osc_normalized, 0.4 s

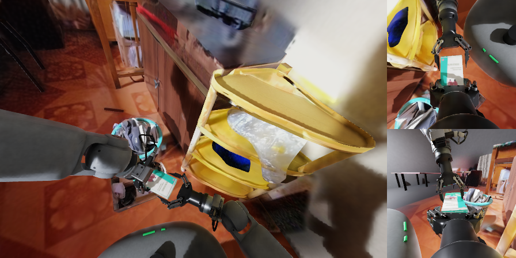R 346 -32 291, 54 81 -21, 83 -56 1, 97. L 367 -2 287, 4 -33 -94, -81 55 -22, 74. Camera 181 -17 909, 56 -25 -79, -18 -97 18

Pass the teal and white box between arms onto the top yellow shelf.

[0.000, 0.001, 0.001, -0.001, 0.001, -0.002, -1.00, -0.004, -0.001, 0.003, 0.000, 0.000, 0.000, -0.25]
